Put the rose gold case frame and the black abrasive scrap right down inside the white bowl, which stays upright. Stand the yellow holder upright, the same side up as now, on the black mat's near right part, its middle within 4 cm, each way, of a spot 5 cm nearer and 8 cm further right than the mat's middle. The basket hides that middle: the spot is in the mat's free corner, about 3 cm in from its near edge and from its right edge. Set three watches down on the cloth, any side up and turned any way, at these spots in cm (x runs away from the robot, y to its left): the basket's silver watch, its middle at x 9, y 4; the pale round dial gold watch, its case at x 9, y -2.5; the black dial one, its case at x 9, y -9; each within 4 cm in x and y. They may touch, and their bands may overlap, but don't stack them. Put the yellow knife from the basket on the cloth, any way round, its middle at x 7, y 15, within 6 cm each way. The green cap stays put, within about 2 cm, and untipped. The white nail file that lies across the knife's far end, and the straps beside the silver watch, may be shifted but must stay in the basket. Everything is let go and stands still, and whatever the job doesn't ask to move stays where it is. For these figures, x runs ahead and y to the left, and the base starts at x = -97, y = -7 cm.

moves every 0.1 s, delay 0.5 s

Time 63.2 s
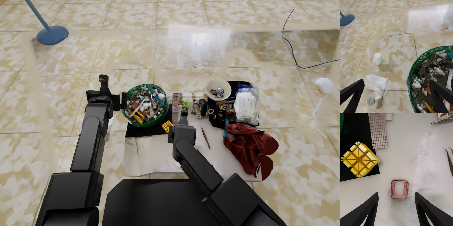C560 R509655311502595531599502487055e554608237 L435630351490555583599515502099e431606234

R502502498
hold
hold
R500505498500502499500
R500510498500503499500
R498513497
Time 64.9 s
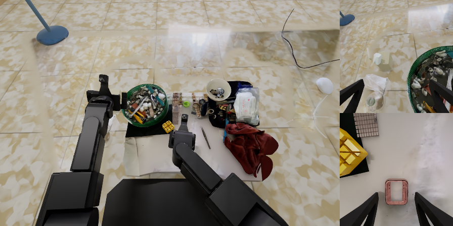C560 R510664308505595529599500486055e555608238 L435630351490555583599515502099e431606234

R500498503
R500497503
R499498503
R499498503
R499498503
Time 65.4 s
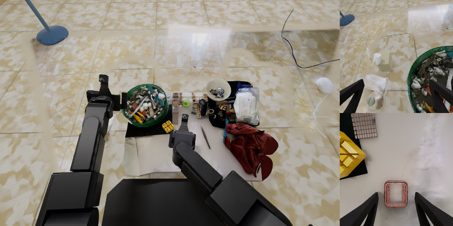C560 R511664309505595529599500485055e556608240 L435630351490555583599515502099e431606234

R500498502
R500498501
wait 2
R500499500500500501495
R500500500500500501495
R500500501500501500492
R499501500500500500492
R500501499500500500492
R500501499499500500492e503498504
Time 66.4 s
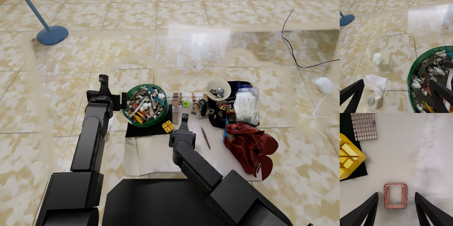C560 R511664309505595530599500485053e557608240 L435630351490555583599515502099e431606234

R500501499499500500492e503498504
R499500500500500500492
R501501498500500500492
R501502497499500500492
R501502497499500500495
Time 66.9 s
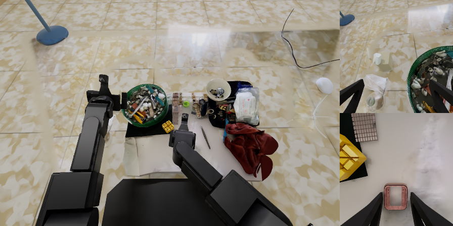C560 R511664309505595530599500484038e557608240 L435630351490555583599515502099e431606234

R502502497499500500495
R502502498499500500506
R502501499
R502492500
R503483501
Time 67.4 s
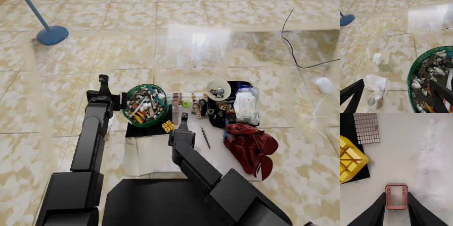C560 R510664310505595531599500485033e557607241 L435630351490555583599515502099e431606234

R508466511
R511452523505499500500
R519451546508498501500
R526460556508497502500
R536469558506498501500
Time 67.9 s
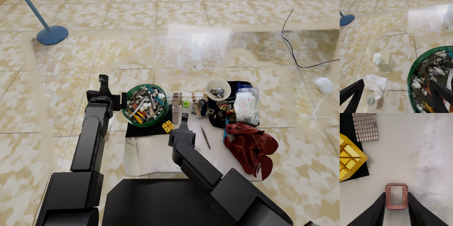C560 R511664308505596526599499484033e559607243 L435630351490555583599515502099e431606234

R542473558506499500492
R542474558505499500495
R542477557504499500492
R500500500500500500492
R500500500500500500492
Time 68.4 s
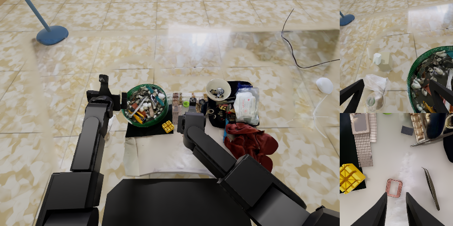C560 R523649324504595530599499489028e568603253 L435630351490555583599515502099e431606234

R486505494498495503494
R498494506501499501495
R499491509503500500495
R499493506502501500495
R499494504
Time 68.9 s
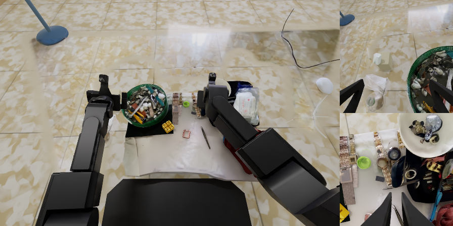C560 R535644339503594533600499492012e577597263 L435630351490555583599515502099e431606234

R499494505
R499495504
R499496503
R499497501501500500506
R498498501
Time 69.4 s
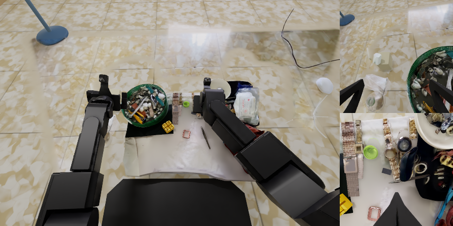C560 R534644339502594533600501493000e576598261 L435630351490555583599515502099e431606234

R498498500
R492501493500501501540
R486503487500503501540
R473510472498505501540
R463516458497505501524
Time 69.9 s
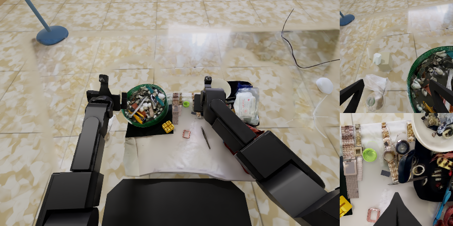C560 R534643340502594534600500493000e575598261 L435630351490555583599515502099e431606234

R457520452497504502512
R461517455497504502500
R472516468498503502500
R479518478499501501500
R489520484
R496521486497500500500
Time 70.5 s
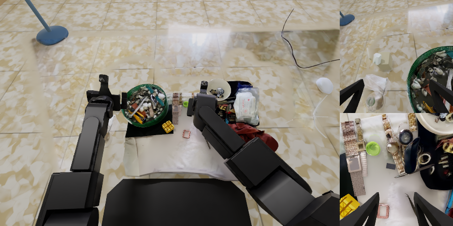C560 R525646330507594533598499480055e568601257 L435630351490555583599515502099e431606234

R500517488496500500500
R499513488496500500500e502500498
R499509490497500501500
R500507493
R500506493
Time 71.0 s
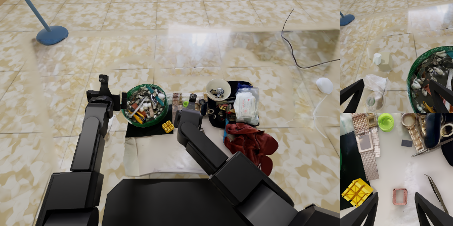C560 R517651324507593536597501477055e560605251 L435630351490555583599515502099e431606234

R500505493
R501505494
R501504495
R502504495
R502503496
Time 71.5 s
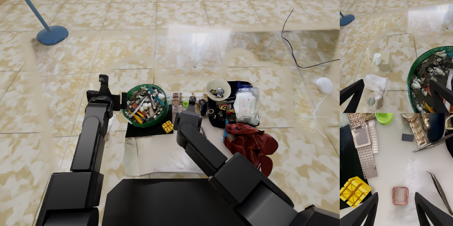C560 R516653323506594533597502476055e560605251 L435630351490555583599515502099e431606234

R501502498
hold
hold
hold
hold
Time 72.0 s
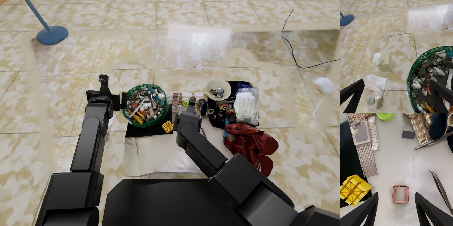C560 R516654322506594532597502477055e560605250 L435630351490555583599515502099e431606234

R501502498
R501505495500501500500
R502508491499502499500
R502509490498503500500
R500509495
R498510498
R499510500
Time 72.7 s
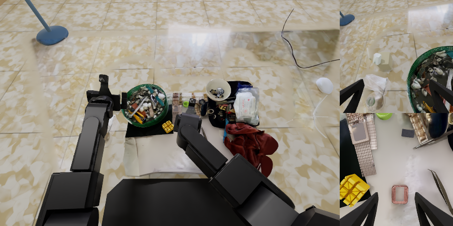C560 R516655321506594533597501477055e560605250 L435630351490555583599515502099e431606234

R496508499e498499503
R495506499e499498504
R497502502
R497500503
R497499504
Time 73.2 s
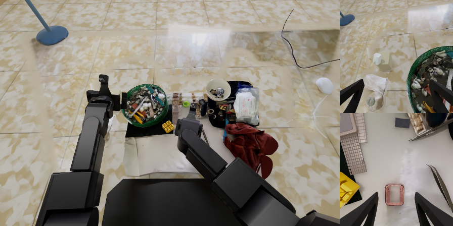C560 R518660319509594532597500475055e560606248 L435630351490555583599515502099e431606234

R498499504
R498499504
R498498504
R497496504
R497496504
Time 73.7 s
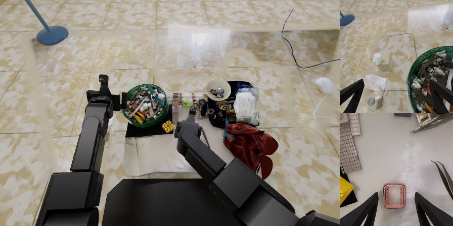C560 R518663317508595530597500474055e560606248 L435630351490555583599515502099e431606234

R497496504
R496497503
R496496503
R497497503
R500497503
R500497503
R500497503
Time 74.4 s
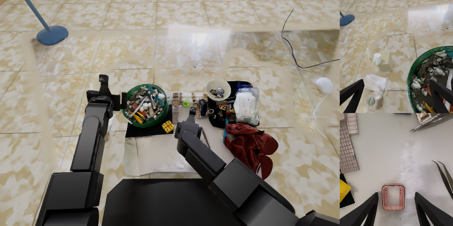C560 R518664317508595530597500474055e559606248 L435630351490555583599515502099e431606234

R500498502
hold
hold
hold
R500500500500500500495
R500501500500500500495
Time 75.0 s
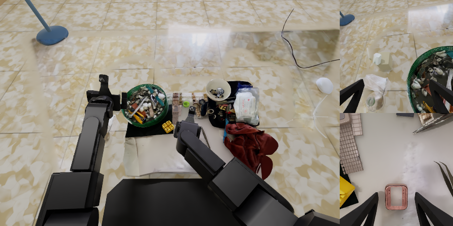C560 R517663318508595531597500474055e559606248 L435630351490555583599515502099e431606234

R500501500500500500492
R501502499500500500492
R500502499500500500492
R501502498499500500492
R500502498499500500492
R500501499500500500492
R500501499500500500492
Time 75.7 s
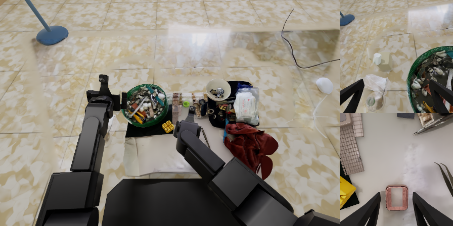C560 R517663318508595531597501474044e559606248 L435630351490555583599515502099e431606234

R500501498500500500492
R500501498499500500495
R500500499499500500495e503498503
R500500499500500499506
hold
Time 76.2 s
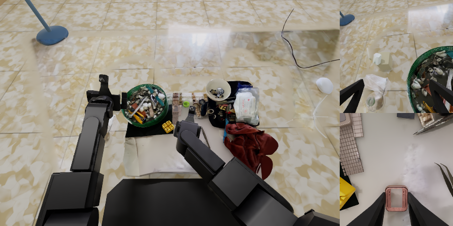C560 R517664319508595531597501474033e559606248 L435630351490555583599515502099e431606234

R502500499
R503501499
hold
R502490500
R503481502
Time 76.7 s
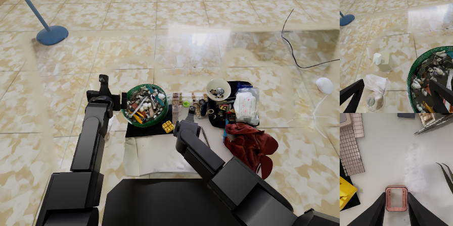C560 R516664319507595531596501474033e559606249 L435630351490555583599515502099e431606234

R510463513502498500500
R514447526505497501500
R525445549509495501500
R531454558510493501500
R539464558507494501500
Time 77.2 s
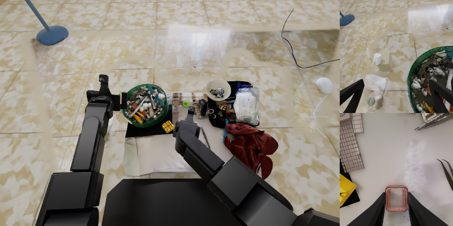C560 R517663316509596527596499474033e561605251 L435630351490555583599515502099e431606234

R544467557506494500500
R546469559506495500500
R548474559505497500500
R551484555503500499500
R551491551
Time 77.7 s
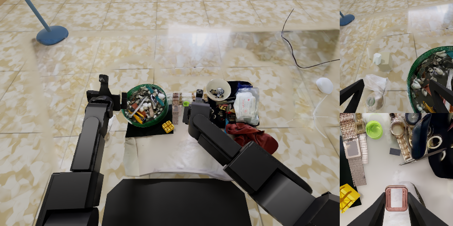C560 R529647333505595532599499485033e573599261 L435630351490555583599515502099e431606234

R545499545
R541504539
R527518523
R517529511
R505530501
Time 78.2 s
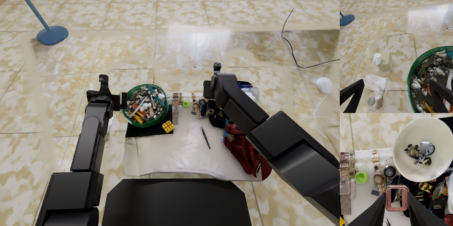C560 R548638359502592538600501494033e584588273 L435630351490555583599515502099e431606234

R496525499
R494513503
R497508503
R497499506
R496494506
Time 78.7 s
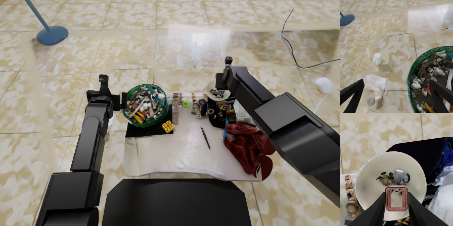C560 R562648369505592538600498491033e584582281 L435630351490555583599515502099e431606234

R494491507
R494491507
R493491507
R493491507502500502500
R494492506
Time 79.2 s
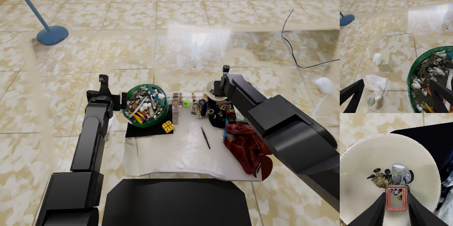C560 R562654368505593536600498491033e581583282 L435630351490555583599515502099e431606234

R496495504
R498498502
R499498501
R499498501
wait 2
R500499500500500500514
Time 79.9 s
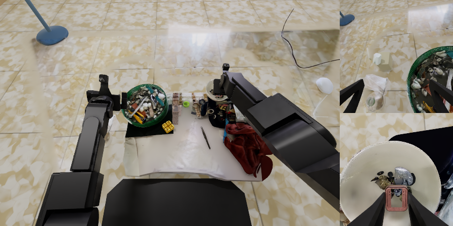C560 R561653370504593537600499491033e581583282 L435630351490555583599515502099e431606234

R500499500500500500512
R500499500500500500507
hold
hold
hold
hold
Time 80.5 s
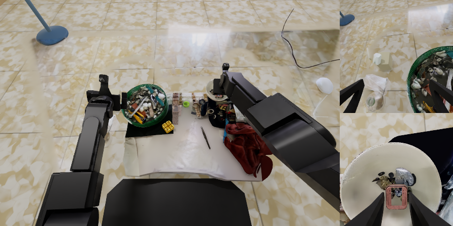C560 R560653370504593538600499491044e581583282 L435630351490555583599515502099e431606234

hold
R500491500
R500482500
R496467500
R498459497501501499500
R484470490499505499500
R466485483497509500500
R447501475493510502500
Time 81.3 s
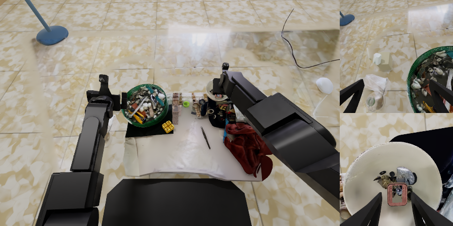C560 R558650370503593537600501491044e581583282 L435630351490555583599515502099e431606234

R435508470492509503500
R444518472493509502500
R457524475494508501500
R478536481494505499500
R495547485494502498500
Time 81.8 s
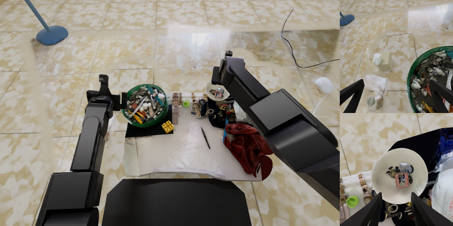C560 R550635366507595531597501474044e578583282 L435630351490555583599515502099e431606234

R506549485494502498500
R508545485494502498500
R505535485494501499500
R502527486495501499500
R502517490497501499500
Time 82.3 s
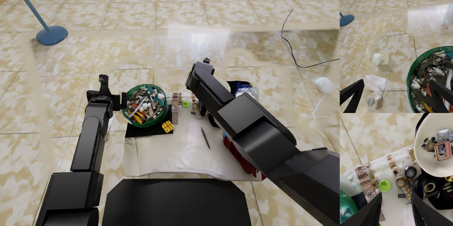C560 R529642361506596527594504465044e561587284 L435630351490555583599515502099e431606234

R502513490497501499500
R501510491
R501510491
R501510491497500500500
R501510491497500500500
